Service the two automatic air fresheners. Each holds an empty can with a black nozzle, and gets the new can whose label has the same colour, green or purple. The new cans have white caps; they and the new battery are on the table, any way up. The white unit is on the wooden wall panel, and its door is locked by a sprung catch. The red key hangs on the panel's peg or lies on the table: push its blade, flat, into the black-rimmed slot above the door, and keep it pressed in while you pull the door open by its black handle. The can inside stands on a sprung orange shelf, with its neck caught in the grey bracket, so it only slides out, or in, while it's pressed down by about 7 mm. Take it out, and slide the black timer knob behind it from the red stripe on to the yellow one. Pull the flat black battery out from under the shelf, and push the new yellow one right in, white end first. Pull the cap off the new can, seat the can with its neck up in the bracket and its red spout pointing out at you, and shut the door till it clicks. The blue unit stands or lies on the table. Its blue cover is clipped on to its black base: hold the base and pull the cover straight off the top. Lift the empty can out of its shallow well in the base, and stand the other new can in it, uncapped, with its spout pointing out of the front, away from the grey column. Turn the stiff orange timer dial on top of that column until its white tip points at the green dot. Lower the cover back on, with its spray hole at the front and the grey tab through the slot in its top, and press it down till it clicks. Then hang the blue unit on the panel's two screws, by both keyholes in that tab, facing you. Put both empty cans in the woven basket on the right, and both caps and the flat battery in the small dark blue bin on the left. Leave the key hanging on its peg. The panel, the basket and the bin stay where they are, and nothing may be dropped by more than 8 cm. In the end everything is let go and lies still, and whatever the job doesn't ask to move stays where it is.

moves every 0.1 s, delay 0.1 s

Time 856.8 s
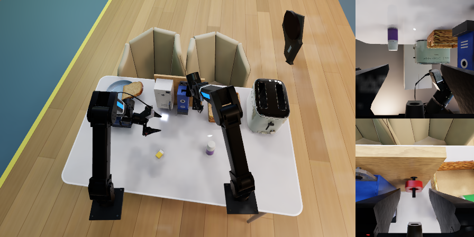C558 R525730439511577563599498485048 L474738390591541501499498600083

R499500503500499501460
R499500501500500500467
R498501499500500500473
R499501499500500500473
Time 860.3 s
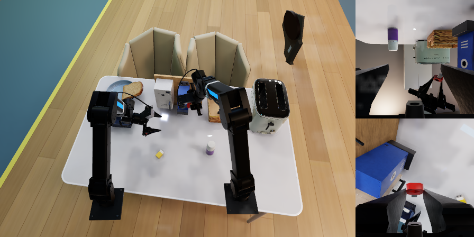C558 R513725410467592522513528405028 L474738390591541501499498600083

R487491494492515517490
R487491494493515517490
R487491495493515517490
R488490496493515517490
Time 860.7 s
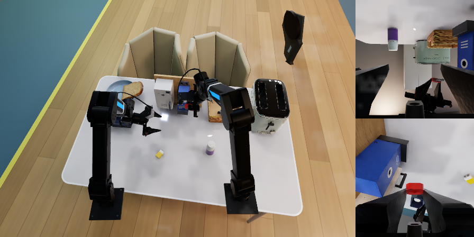C558 R510724407455587521490519402028 L474738390591541501499498600083

R489490497493514516490
R489489497494513515490
R490490498495510512490
R490490498496509512490
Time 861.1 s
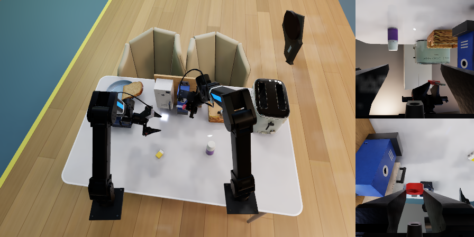C558 R508723406447582522473509404028 L474738390591541501499498600083

R490491497495510513490
R491491498496509512490
R494491501498505508490
R496491502501502505490
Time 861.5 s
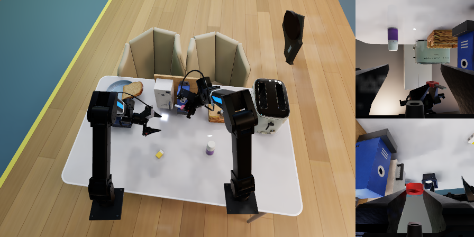C558 R506723404441577524461499408028 L474738390591541501499498600083

R497492501501500503490
R496492501
R497493501
R497493501
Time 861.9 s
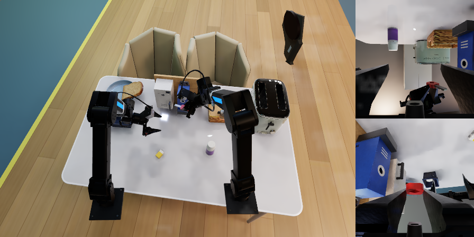C558 R505723404441577525460499408028 L474738390591541501499498600083

R497494501
R498496501
R499498501
hold
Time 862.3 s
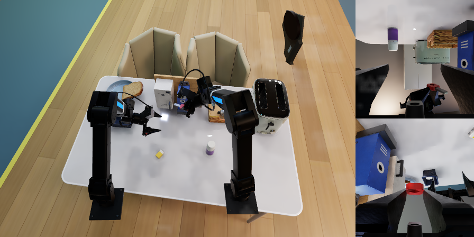C558 R505721404439575525461499408028 L474738390591541501499498600083

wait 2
R495500501500509500490 L500503507500492499494
R489499503500517500490 L500506513500484498494
R486500504500522500490 L499506521502479498490
R488501505500523500490 L499504525503478498492
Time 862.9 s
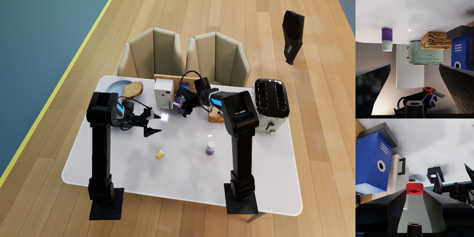C558 R502720405442575532450499413028 L474741391591540512487499599076

R491502506500524499490 L499503525503478498489
R491502507500525499490 L499505522502477497493
R490501506500525500490 L498506521502477497490
R491501505500525500490 L498505522502477497492
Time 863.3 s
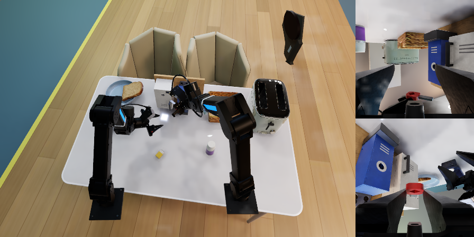C558 R495720406455575548426499433028 L474744399584537540457498590061

R492502506500525499490 L498505522502477497489
R492502507501525499490 L497505521502476497493
R493503506500526499490 L497505520503476497490
R494504505500526499490 L496504520503477497492
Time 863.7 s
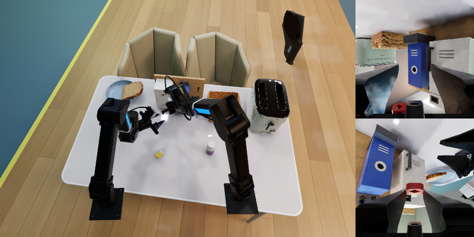C558 R490720407470575559410498457028 L474747406570534563434498575047

R494503504500526498490 L495504520503477497489
R495504504500525498490 L495504520503476497492
R495504503500525498490 L495504519503476497490
R496504503500526498490 L495504519503476497493
